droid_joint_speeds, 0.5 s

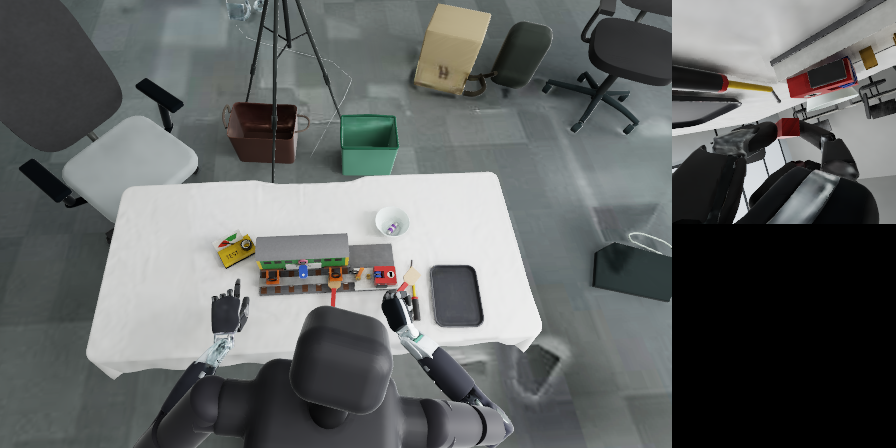R joints -12 -49 34 -118 118 5 27, 346 -191 82, 86 -23 -46, 40 87 30, 14, tips 17 22 127, 21 68 146, 6 39 86, -11 34 83, -29 33 81. L joints 15 28 -16 -129 -79 33 -3, 296 264 161, 83 13 -55, 52 20 83, 53, tips -36 -2 127, -36 79 145, -11 34 85, 6 36 82, 22 39 80. Camera -10 -12 1197, 46 2 -89, 7 -100 2

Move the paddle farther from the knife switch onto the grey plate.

[-0.10, 0.04, -0.17, 0.16, -0.16, -0.11, 0.29, 1.00, 0.000, 0.000, 0.000, 0.000, 0.000, 0.000, 0.000, 0.000, 0.000, 0.000, 0.000, 0.000, 0.000, 0.000, 0.000, 0.00, 0.00, 0.00, 0.00, 0.00, 0.00, 0.00, 0.38, 0.000, 0.000, 0.000, 0.000, 0.000, 0.000, 0.000, 0.000, 0.000, 0.000, 0.000, 0.000, 0.000, 0.000, 0.000]
